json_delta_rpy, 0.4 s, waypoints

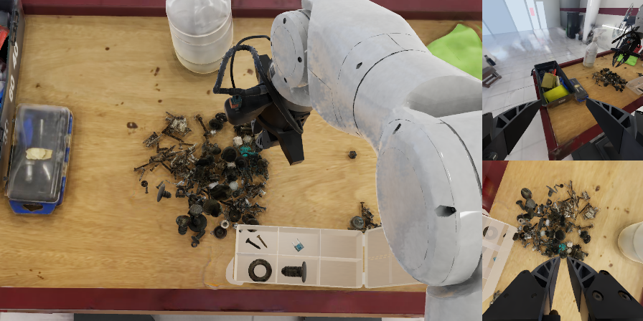R 437 -52 65, -9 25 -97, 95 32 0, 12. L 259 414 233, 75 -30 -59, -39 -92 -2, 90. Camera 162 -24 918, 26 0 -96, 2 -100 0

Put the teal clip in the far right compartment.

{"right": {"position": {"x": -9.7, "y": 24.8, "z": -49.4}}}
